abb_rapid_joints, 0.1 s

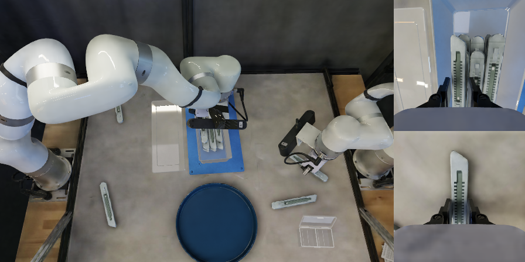R joints 4 -22 -4 2 -9 23 51, -7 -320 18, 0 0 -100, 75 -66 0, 22. L joints 12 31 5 82 -1 59 105, 157 26 63, -1 20 -98, 6 -98 -20, 27. Camera -323 60 978, 43 -1 -90, -3 -100 -1
T_ROB_R: MoveAbsJ [4.0,-22.3,-3.9,1.8,-8.9,22.9,50.7], vmax, fine, tool0;
T_ROB_R: g_MoveTo 22.4;
T_ROB_L: MoveAbsJ [11.7,31.1,4.5,81.8,-0.7,59.5,105.1], vmax, fine, tool0;
T_ROB_L: g_MoveTo 26.9;

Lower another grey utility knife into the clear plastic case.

T_ROB_R: MoveAbsJ [4.2,-23.8,-4.0,2.0,-8.6,25.0,50.6], vmax, fine, tool0;
T_ROB_R: g_MoveTo 0.0;
T_ROB_L: MoveAbsJ [11.8,30.5,4.5,82.4,-0.7,60.6,105.1], vmax, fine, tool0;
T_ROB_L: g_MoveTo 25.9;
